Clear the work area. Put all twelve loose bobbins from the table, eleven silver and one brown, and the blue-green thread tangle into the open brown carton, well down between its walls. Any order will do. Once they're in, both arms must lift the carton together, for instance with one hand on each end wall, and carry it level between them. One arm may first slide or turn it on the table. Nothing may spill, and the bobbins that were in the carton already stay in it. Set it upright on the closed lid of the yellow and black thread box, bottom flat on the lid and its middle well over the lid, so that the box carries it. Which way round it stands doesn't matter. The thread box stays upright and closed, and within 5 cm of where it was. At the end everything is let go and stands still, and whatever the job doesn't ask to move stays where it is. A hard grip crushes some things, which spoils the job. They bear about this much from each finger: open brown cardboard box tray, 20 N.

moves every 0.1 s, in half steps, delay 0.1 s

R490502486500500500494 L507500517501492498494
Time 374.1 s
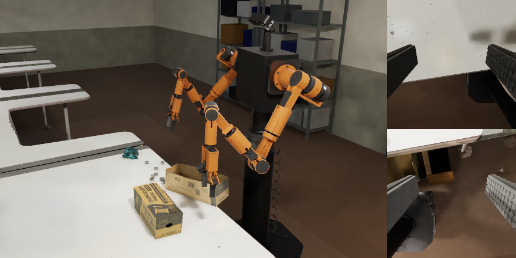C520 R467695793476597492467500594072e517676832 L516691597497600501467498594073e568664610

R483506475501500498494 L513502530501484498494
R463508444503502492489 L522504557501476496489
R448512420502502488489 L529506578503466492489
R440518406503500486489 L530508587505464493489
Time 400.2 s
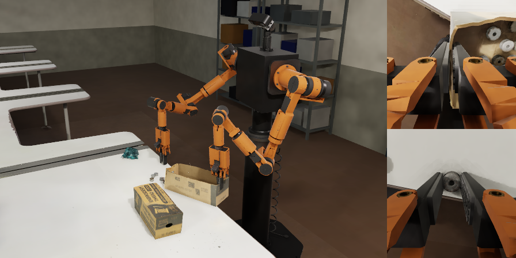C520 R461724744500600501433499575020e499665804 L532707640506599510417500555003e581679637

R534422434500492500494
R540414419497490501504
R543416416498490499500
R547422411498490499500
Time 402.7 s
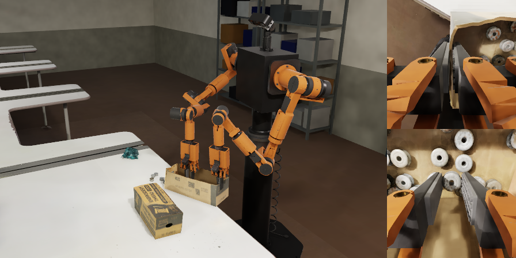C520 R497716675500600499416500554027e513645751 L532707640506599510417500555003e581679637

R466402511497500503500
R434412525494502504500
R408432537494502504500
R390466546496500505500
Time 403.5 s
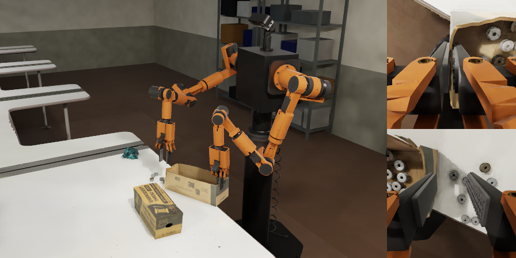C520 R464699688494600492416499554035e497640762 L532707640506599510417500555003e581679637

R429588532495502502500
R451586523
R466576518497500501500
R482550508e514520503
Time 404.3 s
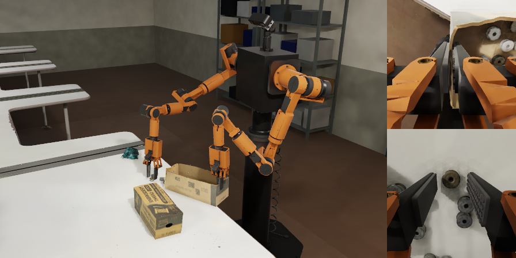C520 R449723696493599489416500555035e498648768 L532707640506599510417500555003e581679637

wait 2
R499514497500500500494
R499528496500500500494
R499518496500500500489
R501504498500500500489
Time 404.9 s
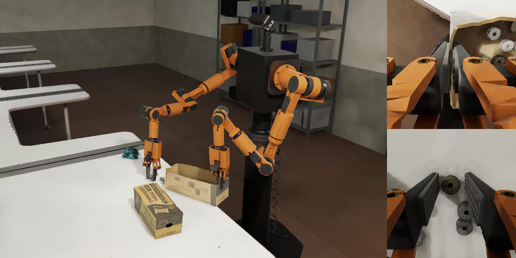C520 R448725694493599489416500555028e498647768 L532707640506599510417500555003e581679637

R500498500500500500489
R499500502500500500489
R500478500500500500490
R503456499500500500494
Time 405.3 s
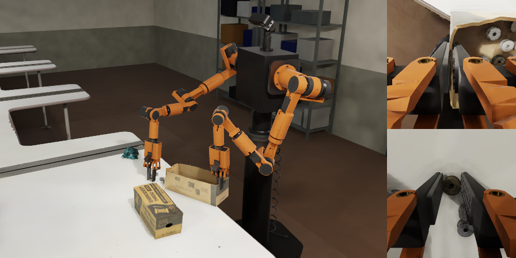C520 R449725694493599489416500555020e498647767 L532707640506599510417500555003e581679637

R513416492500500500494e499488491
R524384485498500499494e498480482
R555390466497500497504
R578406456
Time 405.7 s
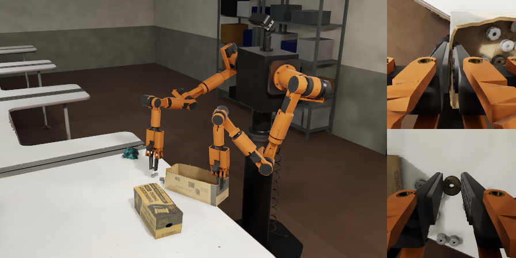C520 R453707692493599488416501555020e498645765 L532707640506599510417500555003e581679637

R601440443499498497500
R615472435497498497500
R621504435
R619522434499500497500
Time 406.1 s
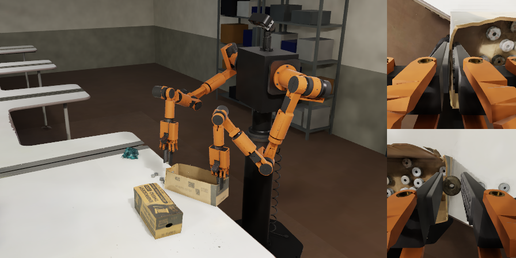C520 R474695680495599486416503555020e505643757 L532707640506599510417500555003e581679637

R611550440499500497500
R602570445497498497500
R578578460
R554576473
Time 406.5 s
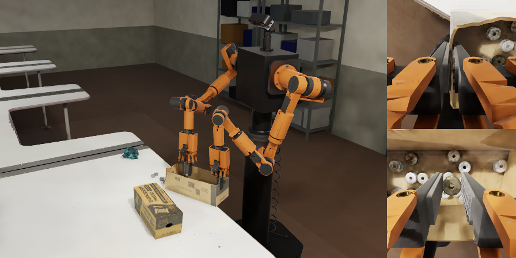C520 R496707668497599485417506555020e517648751 L532707640506599510417500555003e581679637

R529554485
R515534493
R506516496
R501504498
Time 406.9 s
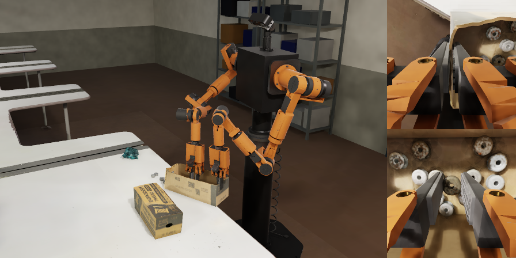C520 R503718665498599485416506554020e517649752 L532707640506599510417500555003e581679637

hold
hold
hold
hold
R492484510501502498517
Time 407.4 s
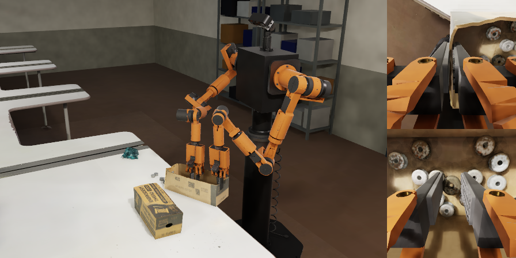C520 R503718665498599485416506554020e516649752 L532707640506599510417500555003e581679637

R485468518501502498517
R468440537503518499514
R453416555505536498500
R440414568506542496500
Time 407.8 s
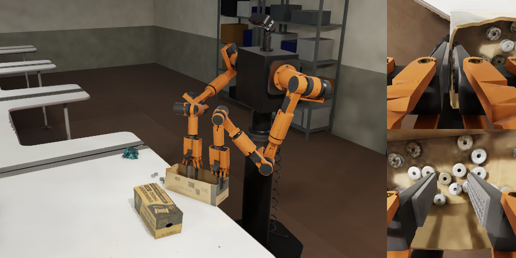C520 R499709670498599487422507563035e512648754 L532707640506599510417500555003e581679637

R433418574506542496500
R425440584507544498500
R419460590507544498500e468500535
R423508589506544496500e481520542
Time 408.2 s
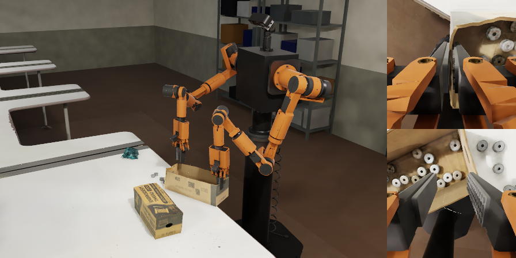C520 R483693686496600492447505585035e503645760 L532707640506599510417500555003e581679637

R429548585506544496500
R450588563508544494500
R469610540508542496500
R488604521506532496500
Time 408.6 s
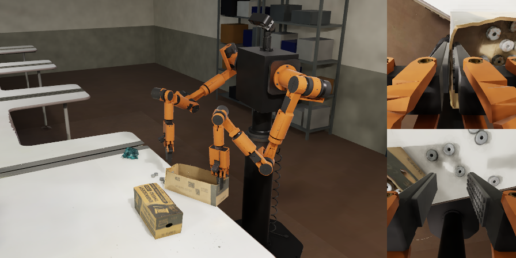C520 R470705701498600498478502597035e501650768 L532707640506599510417500555003e581679637

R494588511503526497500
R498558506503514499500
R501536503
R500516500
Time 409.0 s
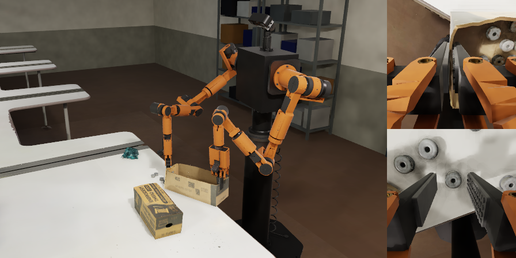C520 R470721704500600501493499600035e505656770 L532707640506599510417500555003e581679637

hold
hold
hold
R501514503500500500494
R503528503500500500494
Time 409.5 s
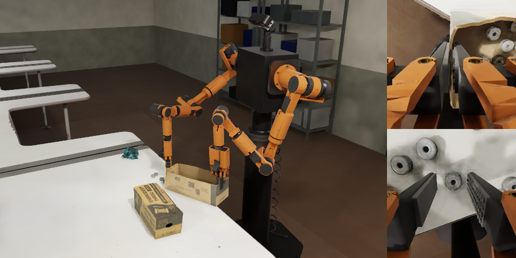C520 R470723704500600501493499600035e505656770 L532707640506599510417500555003e581679637

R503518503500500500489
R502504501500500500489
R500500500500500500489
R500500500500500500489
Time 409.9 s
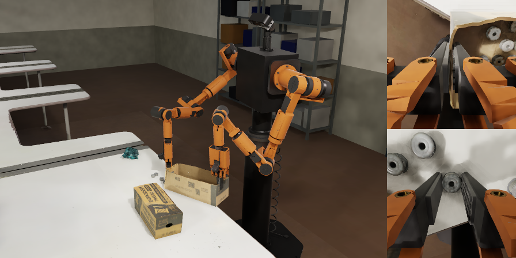C520 R470726704500600500493500600021e506657770 L532707640506599510417500555003e581679637

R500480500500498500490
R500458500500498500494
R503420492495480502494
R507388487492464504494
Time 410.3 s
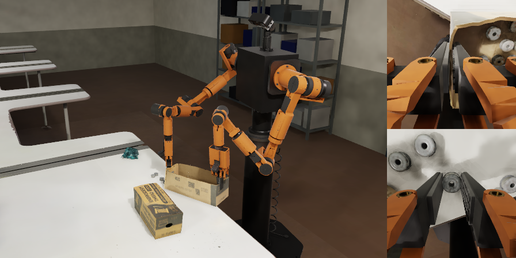C520 R471720704500600500489499599020e505655770 L532707640506599510417500555003e581679637

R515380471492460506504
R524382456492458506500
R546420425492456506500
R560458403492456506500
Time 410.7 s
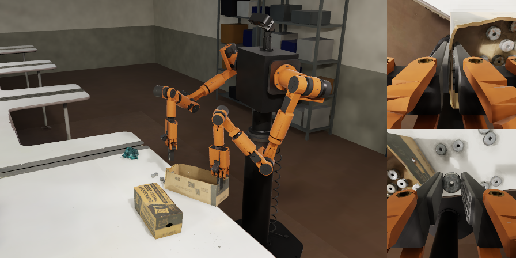C520 R474696696497600494460504591020e501649766 L532707640506599510417500555003e581679637

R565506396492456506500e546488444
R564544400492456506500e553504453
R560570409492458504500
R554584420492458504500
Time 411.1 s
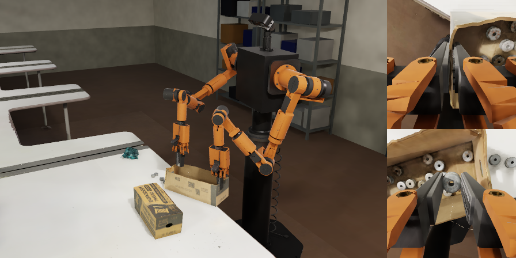C520 R487699675496599486431507572020e508646756 L532707640506599510417500555003e581679637

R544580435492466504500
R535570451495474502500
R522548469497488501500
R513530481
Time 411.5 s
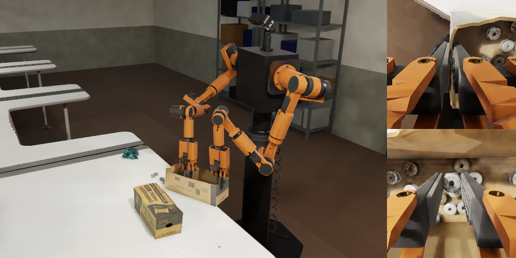C520 R495714663497598482417508555020e515648752 L532707640506599510417500555003e581679637

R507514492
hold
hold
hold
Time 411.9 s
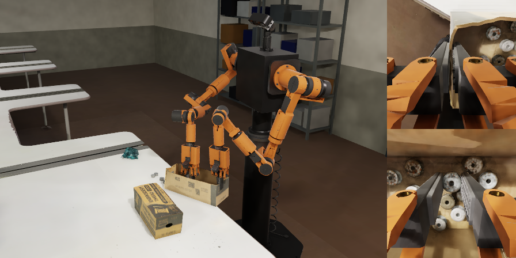C520 R497718662498598482416508554020e515648751 L532707640506599510417500555003e581679637

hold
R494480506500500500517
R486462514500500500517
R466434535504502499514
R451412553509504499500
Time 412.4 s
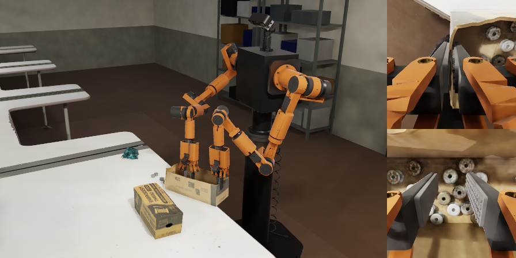C520 R495712664498598482416508554033e512647753 L532707640506599510417500555003e581679637

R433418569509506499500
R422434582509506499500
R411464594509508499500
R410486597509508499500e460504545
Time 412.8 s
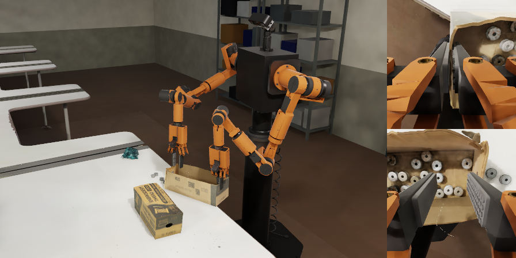C520 R480697679498599489419505558035e502642758 L532707640506599510417500555003e581679637

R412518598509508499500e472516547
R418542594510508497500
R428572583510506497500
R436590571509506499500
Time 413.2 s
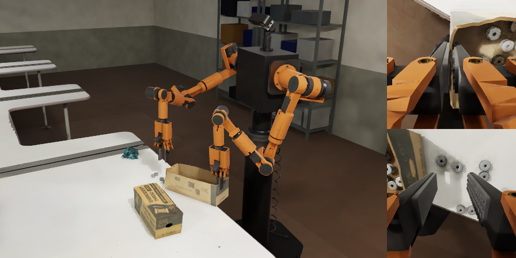C520 R462701698499600495422502562035e495644767 L532707640506599510417500555003e581679637

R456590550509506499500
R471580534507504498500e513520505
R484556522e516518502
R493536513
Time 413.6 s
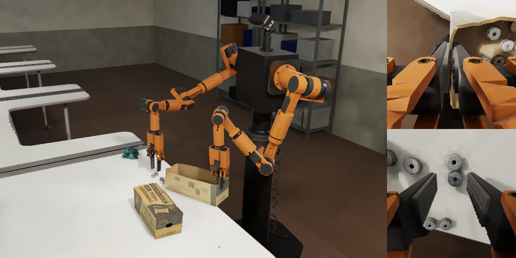C520 R453719709499600501424499565035e495647772 L532707640506599510417500555003e581679637

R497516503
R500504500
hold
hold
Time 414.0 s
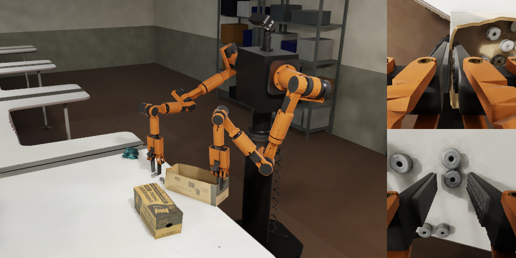C520 R454723710500600501424499565035e496649772 L532707640506599510417500555003e581679637

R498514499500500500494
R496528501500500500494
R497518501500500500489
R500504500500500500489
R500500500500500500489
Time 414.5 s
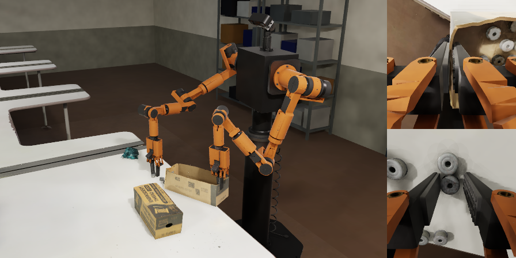C520 R453725709500600501424500565024e496649772 L532707640506599510417500555003e581679637

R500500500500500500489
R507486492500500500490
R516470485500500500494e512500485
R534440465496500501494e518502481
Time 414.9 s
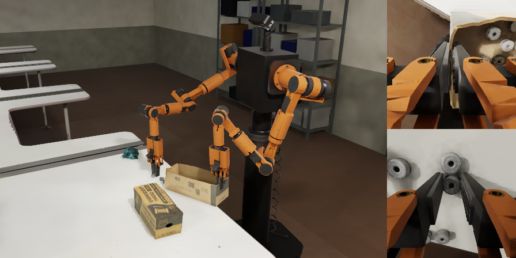C520 R454724708500600501424499565020e497649771 L532707640506599510417500555003e581679637

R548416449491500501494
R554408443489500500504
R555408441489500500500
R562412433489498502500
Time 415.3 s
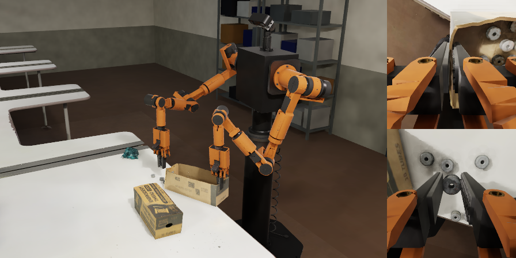C520 R464707699499600496425502566020e500648766 L532707640506599510417500555003e581679637

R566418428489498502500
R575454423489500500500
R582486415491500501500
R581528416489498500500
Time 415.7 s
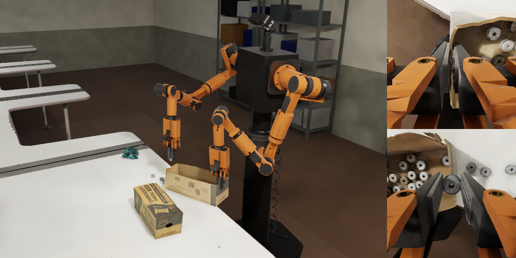C520 R477693682498599487425507565020e505645758 L532707640506599510417500555003e581679637

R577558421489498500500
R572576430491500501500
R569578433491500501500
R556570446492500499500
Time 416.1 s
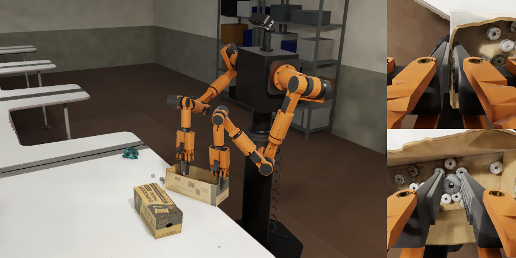C520 R493705666497598479424511564020e516649753 L532707640506599510417500555003e581679637

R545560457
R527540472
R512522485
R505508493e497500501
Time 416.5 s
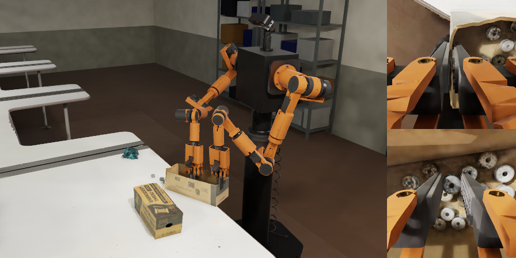C520 R502717659498597477424513564020e518651752 L532707640506599510417500555003e581679637

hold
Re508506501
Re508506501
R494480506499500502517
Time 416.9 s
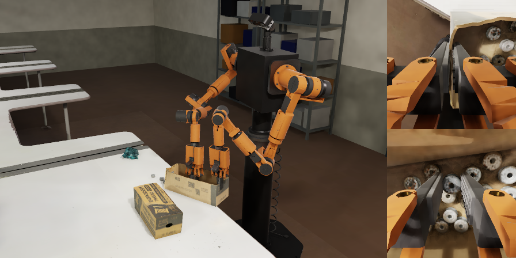C520 R502718658498597477424513564020e517650752 L532707640506599510417500555003e581679637

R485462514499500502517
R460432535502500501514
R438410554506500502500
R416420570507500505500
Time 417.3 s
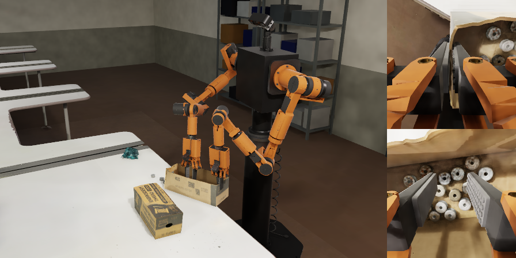C520 R496707663497598478424512564035e511648755 L532707640506599510417500555003e581679637

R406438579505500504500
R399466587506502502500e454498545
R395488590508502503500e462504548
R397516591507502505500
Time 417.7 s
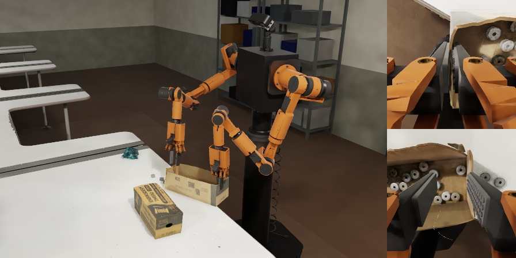C520 R476695680494598482424507564035e500645763 L532707640506599510417500555003e581679637

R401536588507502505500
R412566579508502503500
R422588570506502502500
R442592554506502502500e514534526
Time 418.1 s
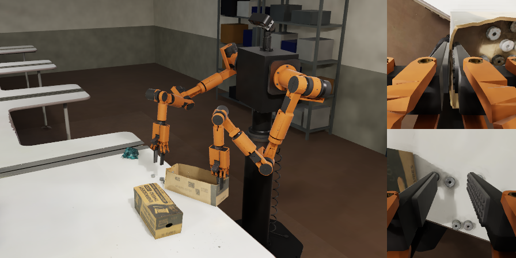C520 R456705697491599487424501565035e494647773 L532707640506599510417500555003e581679637

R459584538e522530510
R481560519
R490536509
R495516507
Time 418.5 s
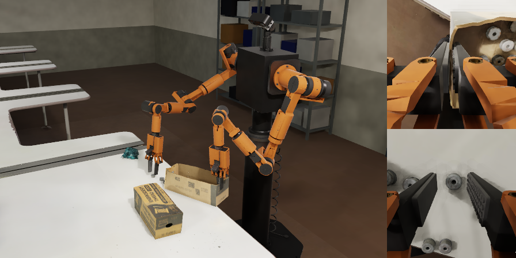C520 R450721704491599490424500565035e496653777 L532707640506599510417500555003e581679637

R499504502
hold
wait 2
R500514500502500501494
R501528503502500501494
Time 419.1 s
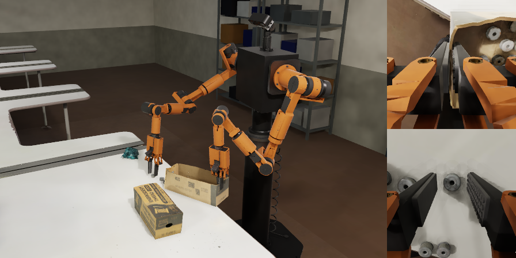C520 R449723704491599490425500566035e497654778 L532707640506599510417500555003e581679637

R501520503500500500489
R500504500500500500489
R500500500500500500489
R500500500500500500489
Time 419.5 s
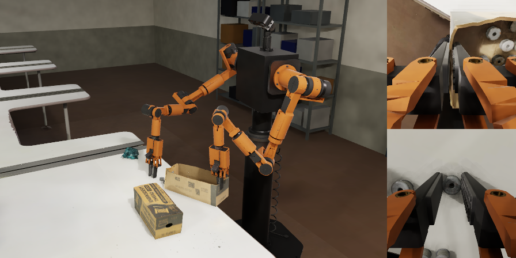C520 R449725704491599490425500566021e497654777 L532707640506599510417500555003e581679637

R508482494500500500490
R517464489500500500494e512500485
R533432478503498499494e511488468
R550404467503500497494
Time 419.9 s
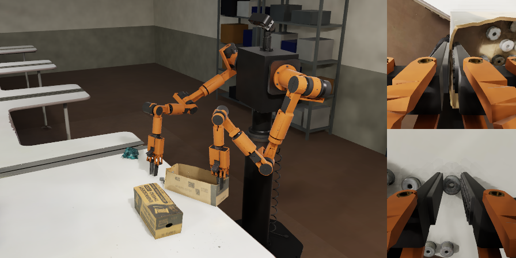C520 R452720703491599491424499566020e498653775 L532707640506599510417500555003e581679637

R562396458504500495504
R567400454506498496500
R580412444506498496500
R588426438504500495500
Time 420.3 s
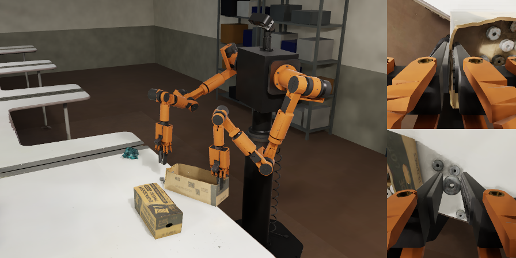C520 R465700694494600495424499565020e500646764 L532707640506599510417500555003e581679637

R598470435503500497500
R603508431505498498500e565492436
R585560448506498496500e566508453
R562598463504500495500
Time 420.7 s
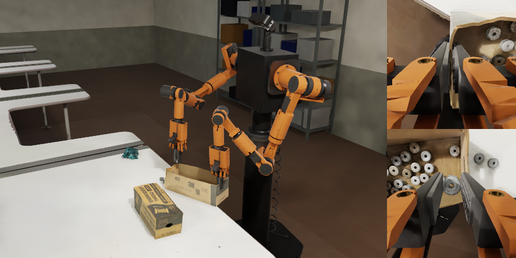C520 R484696681496600498424499565020e508641752 L532707640506599510417500555003e581679637

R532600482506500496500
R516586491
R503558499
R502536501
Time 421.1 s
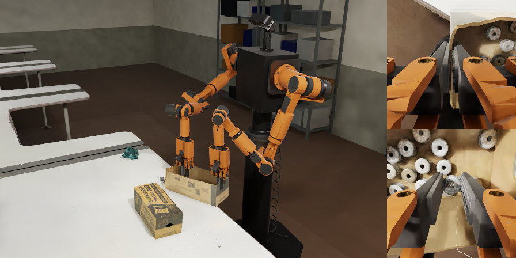C520 R491715677499600501424499565020e513644750 L532707640506599510417500555003e581679637

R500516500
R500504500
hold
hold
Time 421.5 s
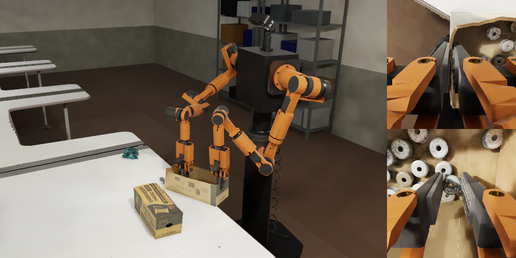C520 R491718677499600500424499565020e514645750 L532707640506599510417500555003e581679637

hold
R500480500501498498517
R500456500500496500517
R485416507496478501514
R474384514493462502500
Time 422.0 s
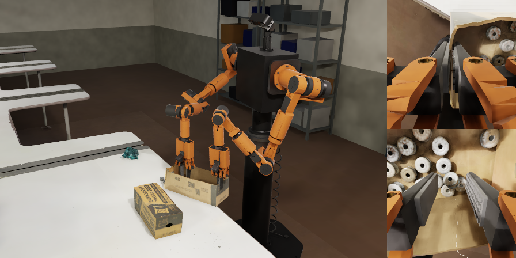C520 R491712678499600500421499561033e511643751 L532707640506599510417500555003e581679637

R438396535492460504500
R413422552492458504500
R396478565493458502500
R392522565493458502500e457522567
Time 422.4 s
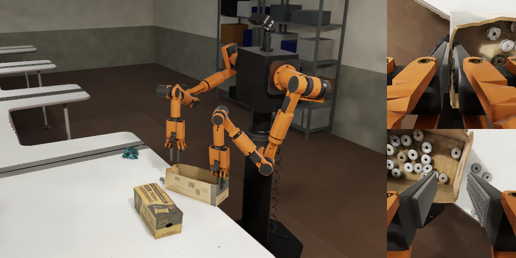C520 R477693685498600494406500533035e500640759 L532707640506599510417500555003e581679637

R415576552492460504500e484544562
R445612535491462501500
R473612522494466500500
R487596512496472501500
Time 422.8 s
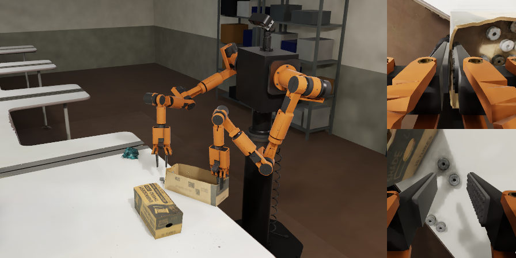C520 R462709695500599488400500502035e495647770 L532707640506599510417500555003e581679637

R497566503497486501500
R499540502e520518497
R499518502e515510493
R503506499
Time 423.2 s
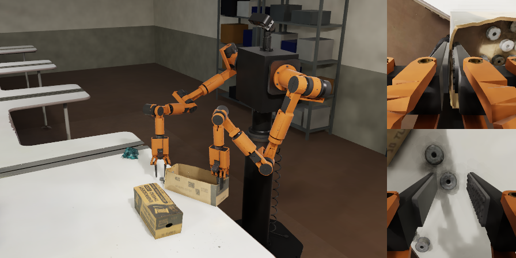C520 R460721696500599487400499493035e497652773 L532707640506599510417500555003e581679637

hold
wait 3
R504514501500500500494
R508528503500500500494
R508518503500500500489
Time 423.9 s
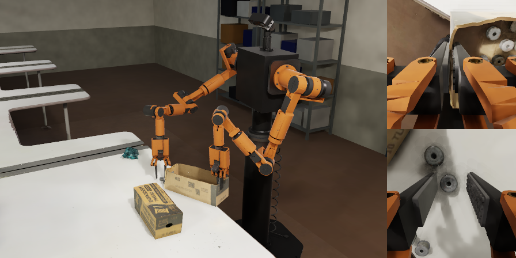C520 R461723696500599486400499493032e498652773 L532707640506599510417500555003e581679637

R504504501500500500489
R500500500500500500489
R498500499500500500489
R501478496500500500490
